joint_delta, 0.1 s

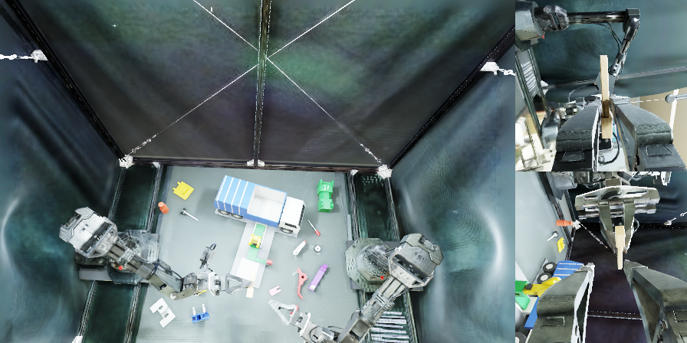R joints 51 4 27 -91 77 30, -168 -64 276, 43 90 -11, 4 10 99, 29. L joints -30 -1 42 -47 -59 -54, -114 8 289, 14 -99 10, -4 9 99, 8. Camera -218 11 1257, 44 -2 -90, 3 -100 3

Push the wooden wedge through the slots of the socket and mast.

R484492502470481488499 L500500500500500500492
